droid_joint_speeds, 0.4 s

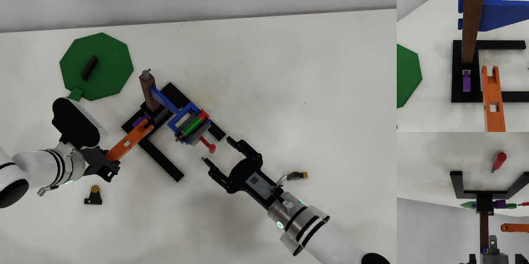R joints -24 119 -115 -84 119 33 -303, 336 -68 144, 75 62 -24, -64 77 -2, 52. L joints -36 -80 135 94 -62 -52 -1, 358 150 97, 25 -24 -94, -77 -64 -4, 22. Camera 111 -3 1038, 29 -3 -96, -9 -100 0

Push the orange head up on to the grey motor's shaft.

[0.03, 0.08, 0.00, 0.18, 0.34, 0.14, -0.38, 0.15, 0.00, 0.00, 0.00, 0.00, 0.00, 0.00, 0.00, 1.00]
